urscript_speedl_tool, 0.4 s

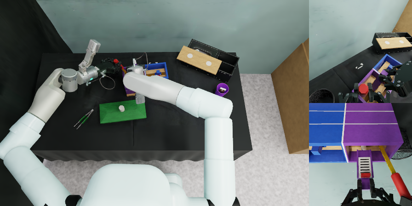R -98 954 570, -10 76 64, -99 -1 -14, 16. L -185 927 577, 63 47 62, 75 -18 -63, 19. Camera 1177, -1 93 37, 100 1 0

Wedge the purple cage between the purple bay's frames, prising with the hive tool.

speedl(in_tool([0.018, 0.001, 0.021, 0.00, 0.00, 0.00]), a=5) # right
rq_move(255) # right
speedl(in_tool([0.000, 0.000, 0.000, 0.00, 0.00, 0.00]), a=5) # left
rq_move(255) # left
